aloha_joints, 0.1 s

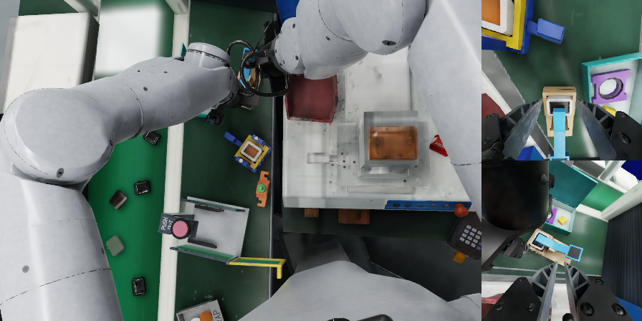R joints 10 -95 -82 -84 107 -17 -4, 475 -23 62, 39 39 -84, 92 -24 31, 10. L joints 4 -86 58 -66 48 -26 -8, 450 46 -2, 13 -10 -99, 61 79 0, 54. Camera 136 -40 829, 20 15 -97, -31 -93 -21
[0.075, -1.502, 1.011, -1.157, 0.843, -0.459, -0.147, 0.66, 0.181, -1.661, -1.440, -1.459, 1.872, -0.288, -0.074, 0.12]

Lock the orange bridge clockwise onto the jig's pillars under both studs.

[0.008, -1.481, 0.998, -1.230, 0.819, -0.472, -0.172, 0.68, 0.229, -1.623, -1.430, -1.710, 1.879, -0.368, -0.204, 0.29]
